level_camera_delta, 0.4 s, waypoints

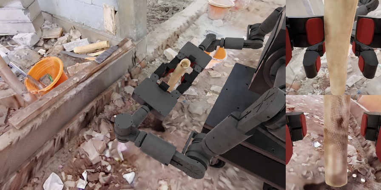R 180 701 819, -60 16 -78, -78 -30 54, 106. L 190 613 797, 56 -4 83, 77 39 -51, 23. Camera 1058, 1 70 71, 100 -2 0

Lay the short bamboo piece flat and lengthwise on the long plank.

R495501494500500500499 L500500500500500500491
